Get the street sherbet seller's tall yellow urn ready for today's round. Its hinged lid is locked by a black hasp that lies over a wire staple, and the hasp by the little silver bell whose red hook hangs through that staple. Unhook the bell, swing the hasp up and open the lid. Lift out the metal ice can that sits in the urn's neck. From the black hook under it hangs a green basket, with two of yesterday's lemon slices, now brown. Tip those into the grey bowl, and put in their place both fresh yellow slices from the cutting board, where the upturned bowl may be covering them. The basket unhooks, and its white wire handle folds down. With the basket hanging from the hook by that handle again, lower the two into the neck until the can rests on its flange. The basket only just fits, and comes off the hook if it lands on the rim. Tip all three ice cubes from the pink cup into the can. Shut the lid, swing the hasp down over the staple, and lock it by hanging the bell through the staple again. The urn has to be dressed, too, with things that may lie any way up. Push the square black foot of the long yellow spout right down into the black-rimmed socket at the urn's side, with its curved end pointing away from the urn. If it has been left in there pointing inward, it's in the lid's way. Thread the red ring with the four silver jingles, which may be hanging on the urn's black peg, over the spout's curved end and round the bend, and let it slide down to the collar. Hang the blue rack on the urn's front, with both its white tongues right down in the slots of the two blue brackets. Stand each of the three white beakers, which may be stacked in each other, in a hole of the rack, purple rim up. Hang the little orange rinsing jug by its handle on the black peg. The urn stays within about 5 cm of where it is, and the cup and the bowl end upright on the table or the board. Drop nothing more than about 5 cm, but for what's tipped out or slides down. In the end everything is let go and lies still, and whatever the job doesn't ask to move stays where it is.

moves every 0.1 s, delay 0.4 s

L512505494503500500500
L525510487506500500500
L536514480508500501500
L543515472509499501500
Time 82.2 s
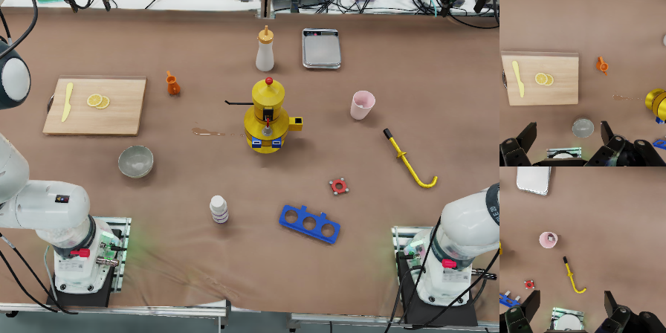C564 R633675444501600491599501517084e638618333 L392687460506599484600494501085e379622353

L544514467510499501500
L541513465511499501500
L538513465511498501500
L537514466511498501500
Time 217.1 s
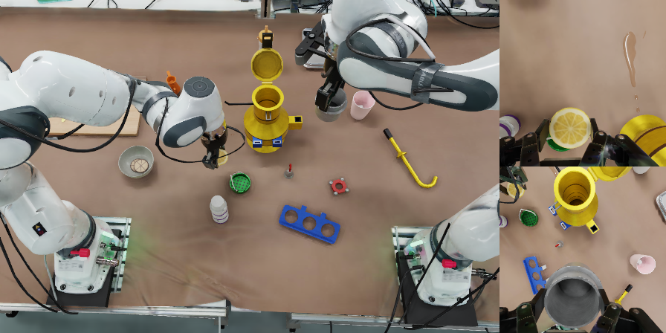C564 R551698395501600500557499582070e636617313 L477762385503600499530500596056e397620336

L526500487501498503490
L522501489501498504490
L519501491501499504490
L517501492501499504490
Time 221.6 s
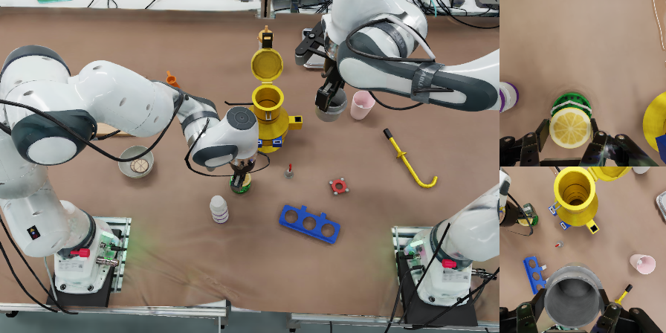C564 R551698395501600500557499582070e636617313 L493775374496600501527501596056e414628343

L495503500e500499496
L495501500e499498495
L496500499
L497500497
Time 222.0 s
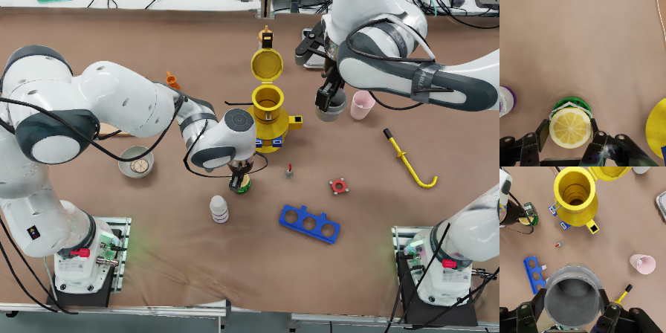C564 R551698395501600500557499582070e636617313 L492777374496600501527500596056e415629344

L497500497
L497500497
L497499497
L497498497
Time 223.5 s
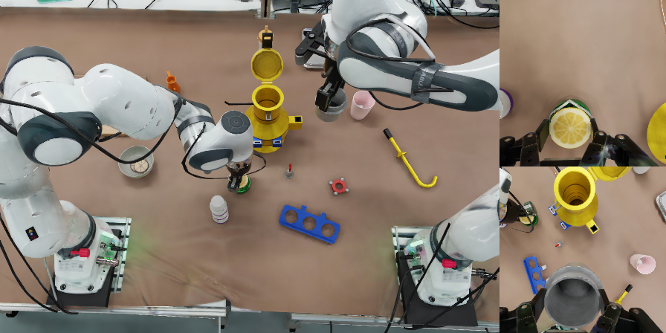C564 R551698395501600500557499582070e636617313 L491779374498600501527499596056e415629343

L499496499
L499497499
L499498499
hold
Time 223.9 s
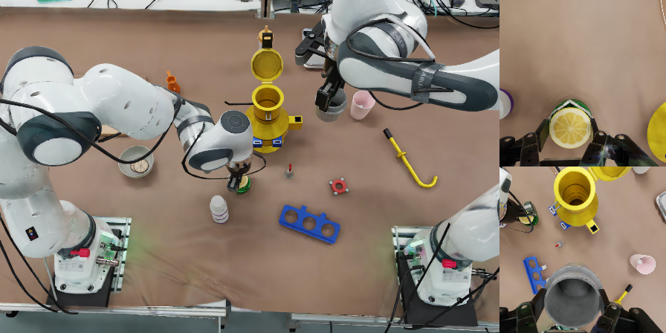C564 R551698395501600500557499582070e636617313 L491778374498600501527500596056e415629343

hold
hold
hold
L500499500500500501514
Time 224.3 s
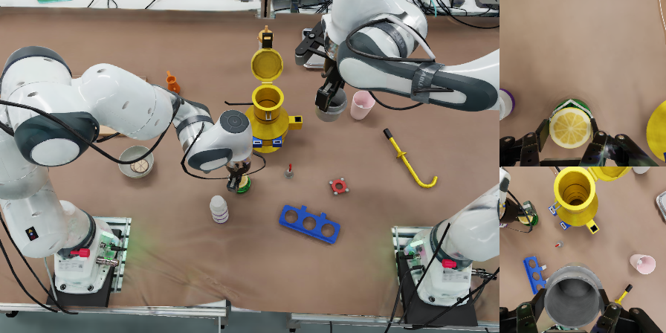C564 R551698395501600500557499582070e636617313 L491778374498600501527499596056e414628343

L500499500500500501511
L500500500500500501511
hold
hold
hold
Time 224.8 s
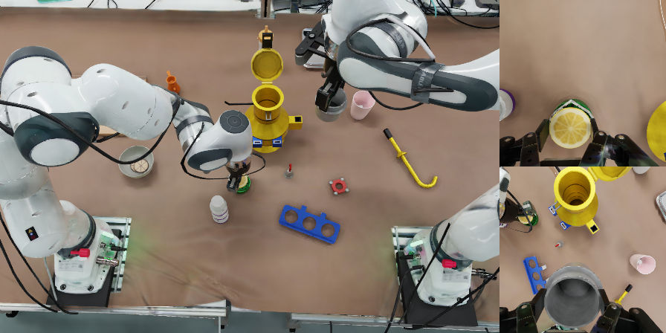C564 R551698395501600500557499582070e636617313 L490778374498600501527499596061e414628342

hold
hold
hold
hold
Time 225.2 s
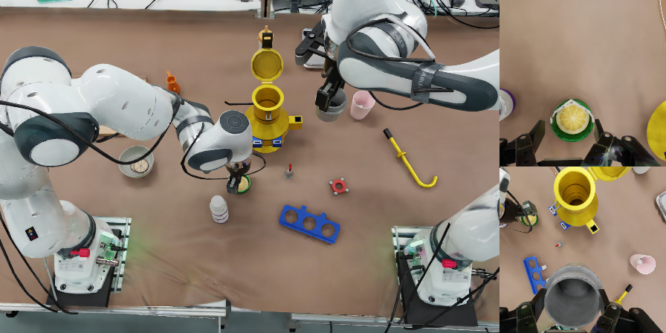C564 R551698395501600500557499582070e636617313 L490778374498600501527499596067e414628342

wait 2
L501499501
L502499501
L501499501
hold
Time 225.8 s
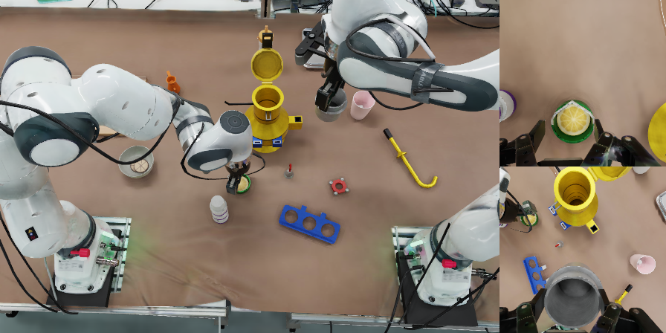C564 R551698395501600500557499582070e636617313 L490778374497600501527500596067e414628342

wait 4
L504488500
L508477499
L510461498
L510449497
L493456501500504499500
L477467506499508499500
L463481510499511499500
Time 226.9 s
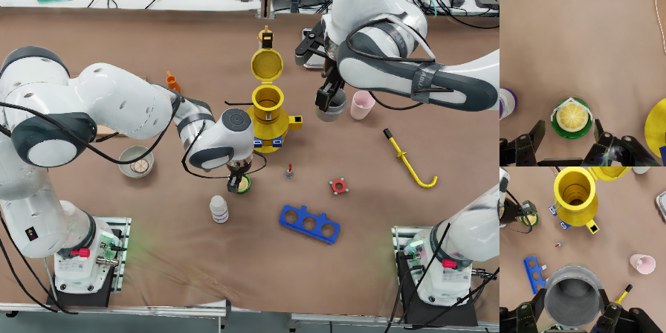C564 R551698395501600500557499582070e636617313 L491775374497600501528500596067e413627341

L452494514498513499500
L448501516498514499500
L447503516498515499500
L461503512499511498500
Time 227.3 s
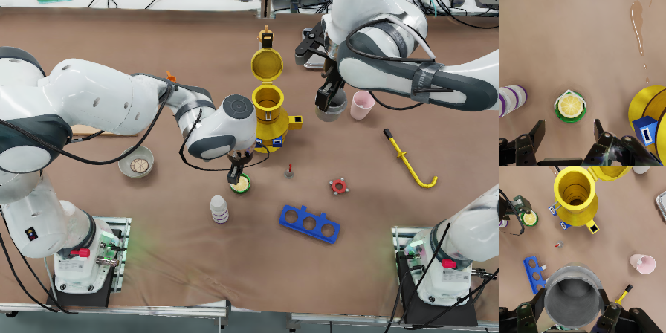C564 R551698395501600500557499582070e636617313 L491761375497600503532499595067e405623337

L463502512500511497500
L462502512500512497500
L457502515500514497500
L464501513500511497500
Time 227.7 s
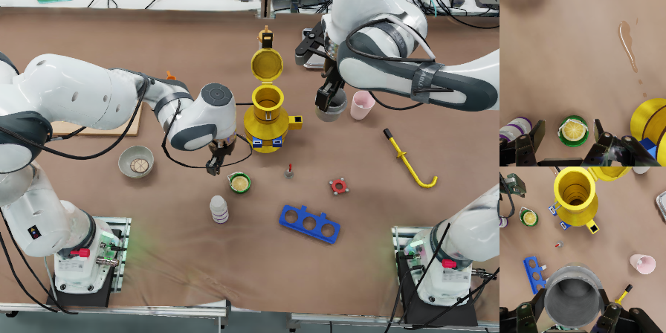C564 R551698395501600500557499582070e636617313 L477761381495600501545501589067e398620335

L463501514500511497500
L462501514501513497500
L458501516501514497500
L465501513501511497500
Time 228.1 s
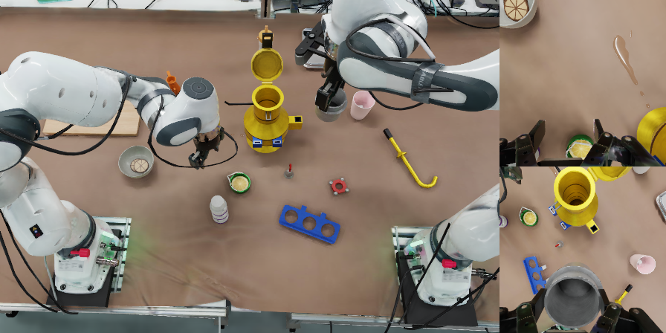C564 R551698395501600500557499582070e636617313 L466761386495600501555502583067e393619334

L463500514501511497500
L461500514501513498500
L456501517501515498500
L464501514502512498500
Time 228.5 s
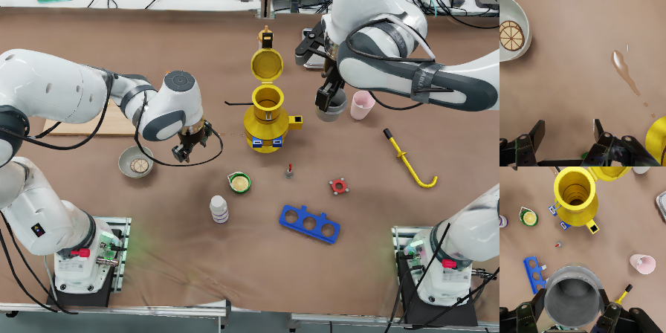C564 R551698395501600500557499582070e636617313 L455762391496600500565503576067e389618333

L462501516502512498500
L460500516502513498500
L455500519502515499500
L462500517503512499500
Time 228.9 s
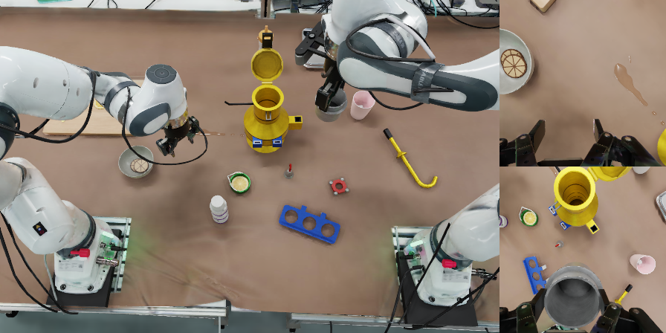C564 R551698395501600500557499582070e636617313 L444762395496600499574503568067e385617332

L461500517503513499500
L460500517503514499500
L455500519503516499500
L463500516503512499500
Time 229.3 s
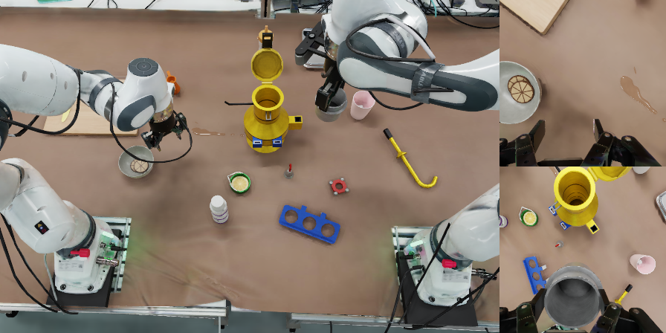C564 R551698395501600500557499582070e636617313 L434762400497600498581503558067e381617332

L461500516503512499500
L460500516503514499500
L456500518503516499500
L463500515503512499500
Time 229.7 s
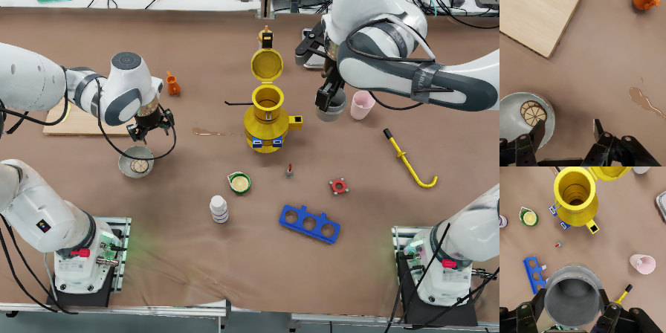C564 R551698395501600500557499582070e636617313 L423763405497600499588503548067e378617332

L462500516503512499505
L461500517503514499505
L456501519503516499500
L462501517503512500500
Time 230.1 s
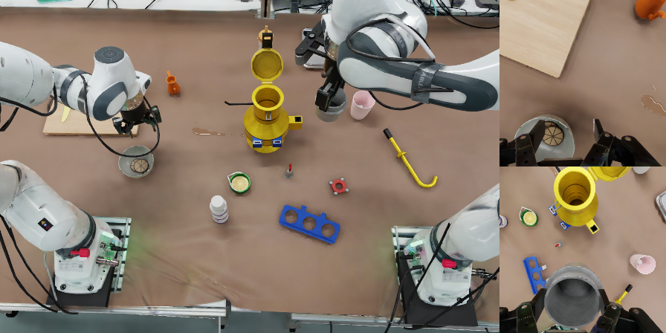C564 R551698395501600500557499582070e636617313 L412763409497600499593503537067e376617333

L460501519503512500500
L459501521502514501500
L455501525502516501500
L461502523502512502500
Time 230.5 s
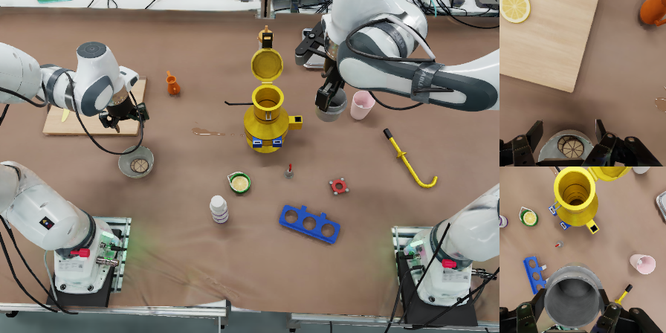C564 R551698395501600500557499582070e636617313 L401763413499600499597502525072e374617333

L458504523502512502500
L456506524501514503500
L450508526501515503500
L458508523501512503500
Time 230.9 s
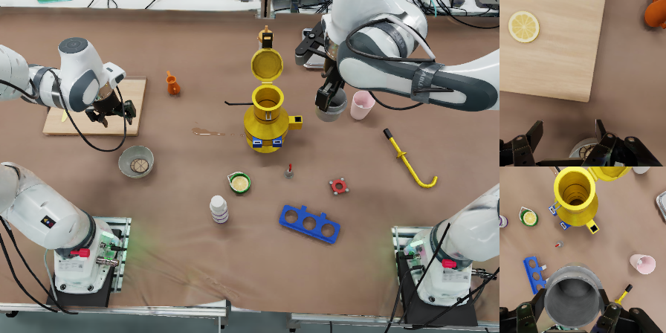C564 R551698395501600500557499582070e636617313 L391762417500600500599500513072e372617334

L457508524501512503500
L457508525501513502500
L452508527501514502500
L458508524501511502500
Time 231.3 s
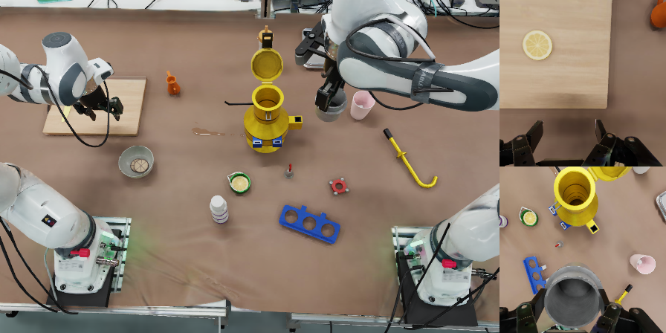C564 R551698395501600500557499582070e636617313 L380762422500600500600500500072e371617336

L456508524500511503500
L454508524500512503500
L450508526500514503500
L457508522500511503500
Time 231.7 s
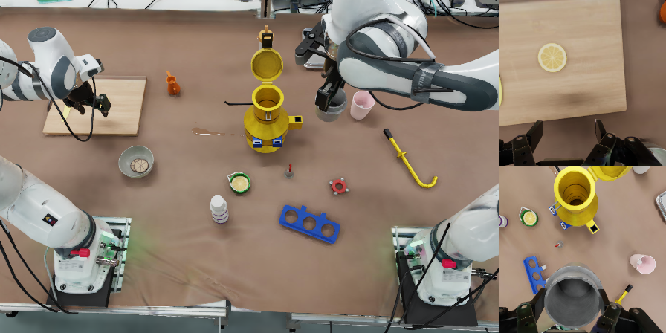C564 R551698395501600500557499582070e636617313 L369762427501600500599499487072e372618340

L455508521499512503500
L454509521499513502500
L452508523499514502500
L458509520499511502500
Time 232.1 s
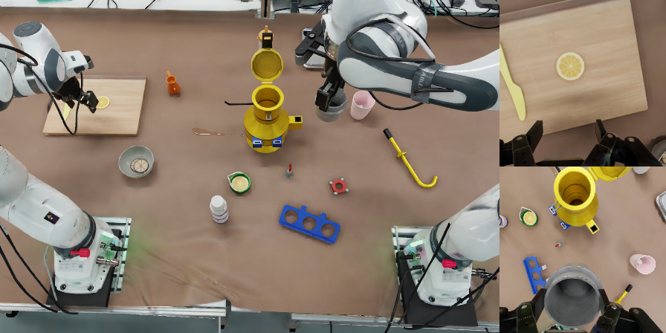C564 R551698395501600500557499582070e636617313 L358763433500600501597500475072e374619346

L462509519499510502500e498512530
L468510517499509502500e497512528
L472510516499509501500
L474509514499507501500
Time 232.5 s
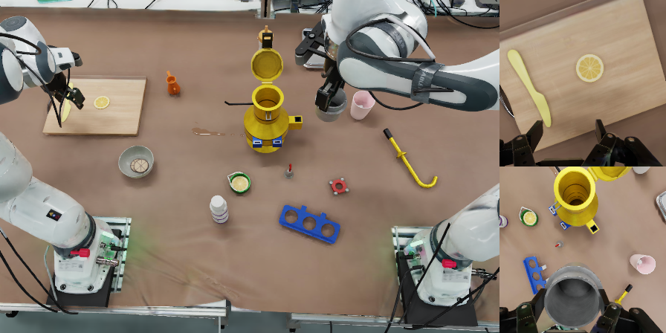C564 R551698395501600500557499582070e636617313 L347763437500600502593500464072e375621351

L478509513499506501500
L482509512499505501500
L484510511499505500500
L485510510500504500500
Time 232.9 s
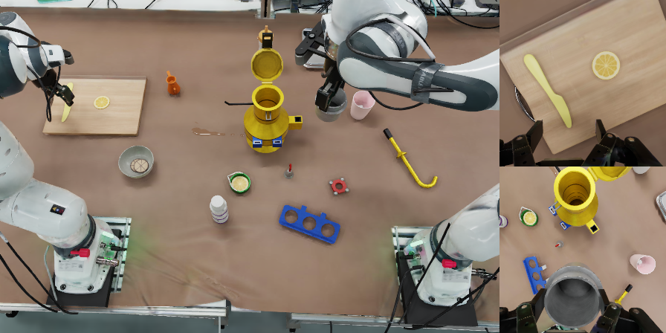C564 R551698395501600500557499582070e636617313 L339763441499600501590501456072e375623356

L485510509500504500500
L484510508500504500500
L487509508500503500500
L490509507
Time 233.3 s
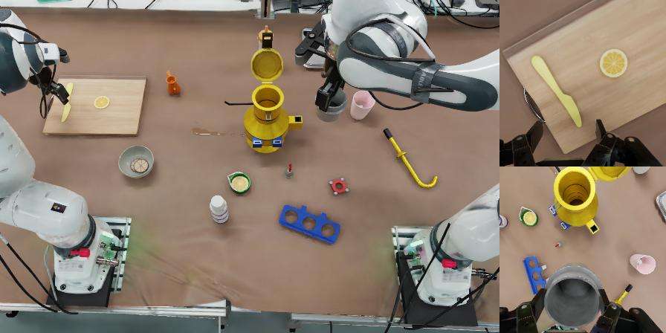C564 R551698395501600500557499582070e636617313 L335763443499600501588502452072e374624359

L493509506
L494509505
L494510505
L494509504
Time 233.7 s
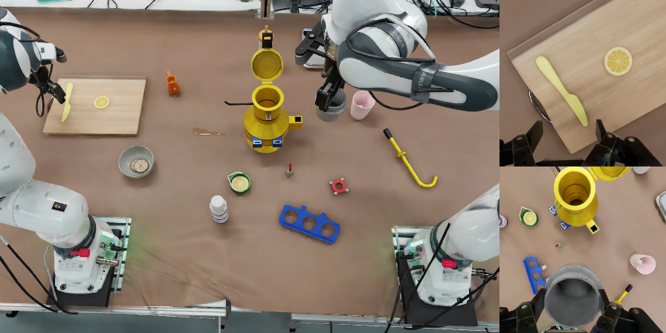C564 R551698395501600500557499582070e636617313 L332763444499600501586502449072e374625360

L495507504
L497504503
L498502503
L498501503
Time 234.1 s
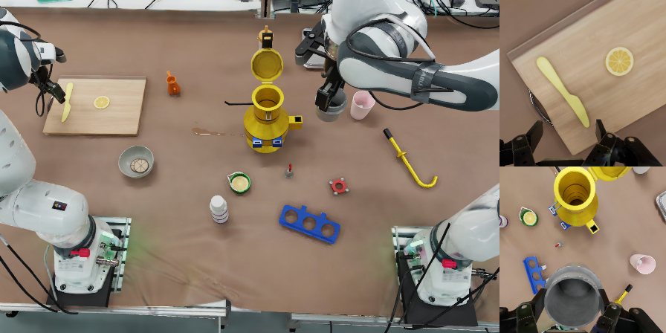C564 R551698395501600500557499582070e636617313 L332764445499600501586501449072e374626361

L498501502
L498502502
L498502502
L498502502
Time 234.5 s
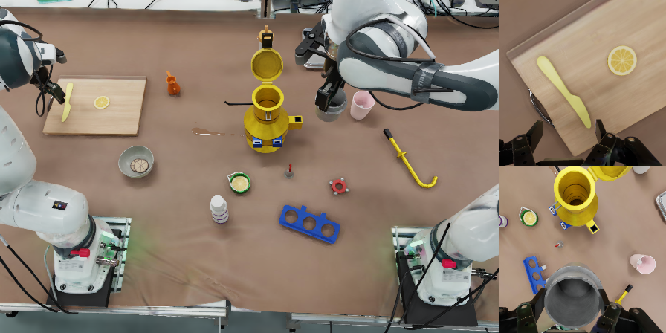C564 R551698395501600500557499582070e636617313 L331765445499600501586501449072e374626363

L498502502
L498502502
L498502502
L498502501
L498502501
L498501501
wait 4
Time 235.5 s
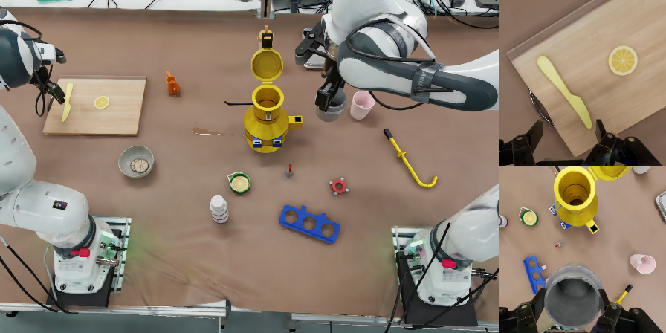C564 R551698395501600500557499582070e636617313 L331765445499600501586501448072e374626363

hold
hold
hold
hold
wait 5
